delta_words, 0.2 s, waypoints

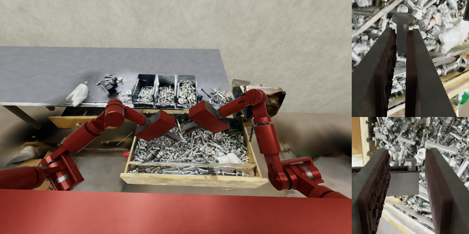R 40 542 346, -69 72 4, 72 69 -2, 21. L 2 574 320, 69 72 -1, 72 -69 2, 6. Base. Head 0 52. Camera 549, 0 79 61, 100 1 0

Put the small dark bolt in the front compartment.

R down 3 near 2 tipaway 0 open 1 L right 1 near 2 cw 2 close 6 B500500500
